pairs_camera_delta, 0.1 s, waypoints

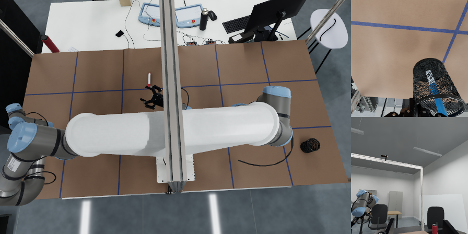R -201 -150 1372, -91 -39 -14, 32 -89 33, 87. L -925 203 1469, 6 83 55, 100 -9 3, 9. Camera 1615, -1 -35 -94

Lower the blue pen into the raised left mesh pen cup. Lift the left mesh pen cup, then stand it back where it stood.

R: position x=+1 y=+0 z=+0 rotation rx=+0.0 ry=+0.3 rz=+0.1 grip=+1 | L: position x=-43 y=+61 z=+47 rotation rx=-0.1 ry=-0.5 rz=-0.8 grip=-9
